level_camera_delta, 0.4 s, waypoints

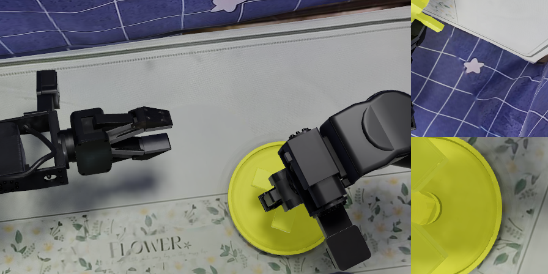R 136 971 115, 0 100 0, -90 0 -43, 69. L -62 860 184, 97 18 19, 8 -90 43, 45. Camera 1087, 0 98 20, 100 0 0

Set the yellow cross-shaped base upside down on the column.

R500509500500500500495 L500500500500500500501
